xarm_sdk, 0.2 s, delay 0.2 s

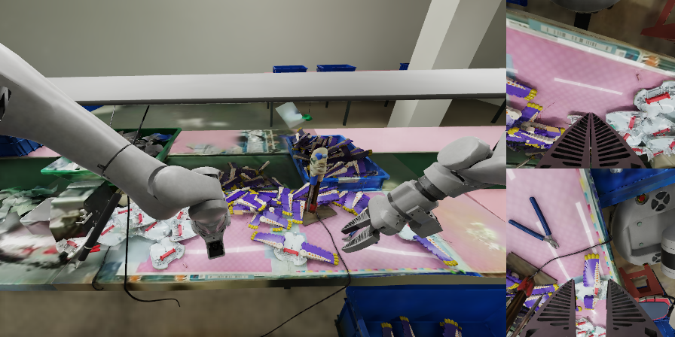R 424 -243 117, 18 45 -87, -94 34 -1, 57. L 485 158 87, 48 14 -87, -27 96 1, 0. Base. Camera 41 25 618, 84 0 -54, -1 -100 -2
right.set_servo_cartesian([423.6, -243.1, 116.7, -179.1, 29.1, -109.6])
right.set_gripper_position(400)
left.set_servo_cartesian([485.4, 158.4, 87.1, 179.4, 29.9, -164.6])
left.set_gripper_position(0)
base.move(0.0, 0.0, 0.0)

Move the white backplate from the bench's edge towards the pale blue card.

right.set_servo_cartesian([423.7, -243.3, 116.6, -179.1, 29.0, -109.6])
right.set_gripper_position(410)
left.set_servo_cartesian([486.9, 204.3, 87.5, 179.8, 28.4, -157.4])
